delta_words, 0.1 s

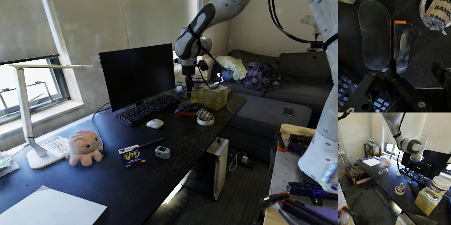R 95 361 975, 1 100 2, -4 2 -100, 59. Camera 506, -2 44 90, 100 5 0

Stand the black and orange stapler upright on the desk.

R left 13 down 36 away 28 tipnear 1 ccw 1 tipleft 1 open 1
